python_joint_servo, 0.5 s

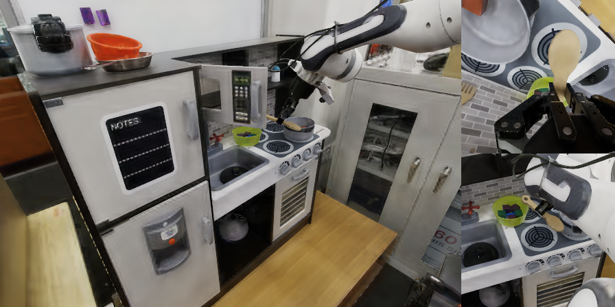R joints -48 48 33 -78 -1 136 -61, 763 -265 110, 41 23 -88, -54 84 -3, 19. Camera 234 444 468, 66 -57 -50, -67 -74 -4
arm.servo_j([-0.843, 0.833, 0.584, -1.360, -0.016, 2.370, -1.068])
arm.gripper.move(0.019)

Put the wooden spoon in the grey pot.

arm.servo_j([-0.964, 0.897, 0.660, -1.331, 0.100, 2.467, -1.153])
arm.gripper.move(0.000)
